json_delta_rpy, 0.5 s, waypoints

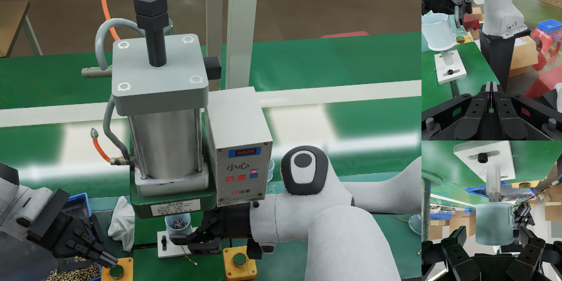R 245 -2 168, 26 92 -30, -96 27 0, 75. L 199 148 121, -35 -77 -53, -91 42 0, 1. Camera -147 -20 844, 66 -8 -75, -12 -99 0

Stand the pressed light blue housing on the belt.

{"right": {"position": {"x": -2.8, "y": -0.5, "z": -0.1}, "rotation": {"roll": 0.0, "pitch": 0.1, "yaw": 0.3}}, "left": {"position": {"x": 0.3, "y": 0.0, "z": 0.2}, "rotation": {"roll": 0.0, "pitch": -0.2, "yaw": -0.2}, "grip": 0.00}}
